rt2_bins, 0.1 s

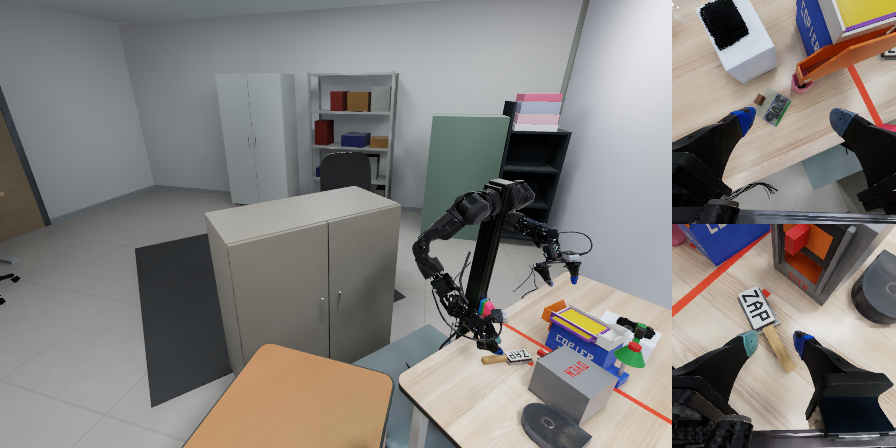R 224 -209 63, 60 46 -65, 60 -80 -1, 43. L 217 209 150, 58 -28 -76, -44 -90 -1, 94. Camera 590 -1112 843, -76 52 -39, 56 83 0

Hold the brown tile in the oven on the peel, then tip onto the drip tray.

0 127 127 127 128 129 142 137 128 128 128 128 128 128 0
